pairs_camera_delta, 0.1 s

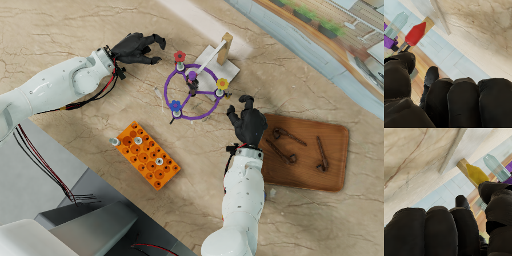R 133 -74 1221, -62 -68 38, -76 64 -11, 23, tips -27 -117 187, -9 -152 198, -24 -119 109, -11 -114 98, 0 -120 88. L -94 -227 1232, 90 36 23, 34 -93 14, 23, tips -40 137 199, -31 160 193, -32 128 106, -16 126 95, -5 130 83. Camera 1292, 0 -11 -99

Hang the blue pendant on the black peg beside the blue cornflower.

R: position x=+13 y=+22 z=-7 rotation rx=-2.4 ry=+0.6 rz=+2.2 grip=+2 thumb thumb_x=+0 thumb_y=+0 thumb_z=+0 index index_x=+0 index_y=+0 index_z=+0 | L: position x=+0 y=+0 z=+0 grip=+2 thumb thumb_x=+1 thumb_y=+0 thumb_z=+0 index index_x=+0 index_y=-1 index_z=+0
